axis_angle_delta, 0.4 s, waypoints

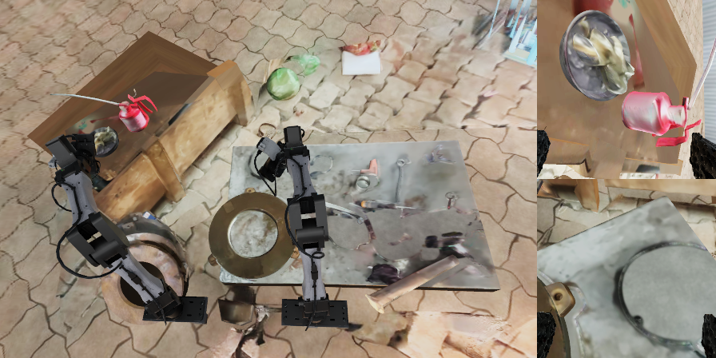R 492 -68 122, 32 62 -72, 88 -47 -2, 93. L 489 541 245, 77 30 -57, 62 -12 78, 93. Camera -125 -195 1158, 47 10 -88, 4 -99 -9

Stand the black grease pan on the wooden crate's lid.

done
